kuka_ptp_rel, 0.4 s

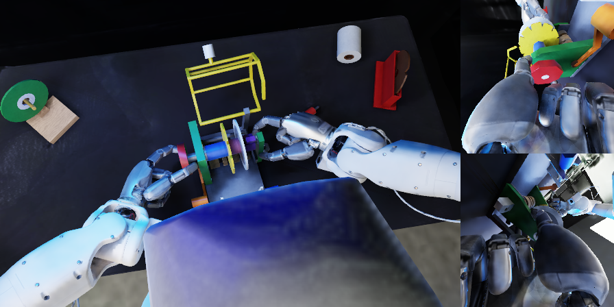R joints 69 -54 -19 95 -68 -25 18, 378 -64 79, -11 81 -58, -99 -13 0, 41, tips -51 -69 202, -49 -123 203, -26 -75 100, -5 -78 94, 13 -85 83. L joints 33 -71 16 122 -31 -35 -3, 346 112 118, 28 -92 -27, 61 38 -70, 76, tips -54 55 199, -56 145 199, -25 76 99, -4 78 94, 15 84 84. Camera 175 37 814, 25 -3 -97, -13 -99 0

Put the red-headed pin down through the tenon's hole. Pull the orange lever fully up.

R: PTP_REL {A1 0.00, A2 0.08, A3 0.00, A4 0.00, A5 0.00, A6 -0.02, A7 0.00}
R: GRIP(59.9)
R: SET_thumb({thumb_x -3.9, thumb_y 8.5, thumb_z 1.0})
R: SET_index({index_x -3.2, index_y -7.9, index_z 0.7})
L: GRIP(90.5)
L: SET_thumb({thumb_x -2.3, thumb_y -5.6, thumb_z -0.7})
L: SET_index({index_x -2.6, index_y 5.8, index_z -1.1})
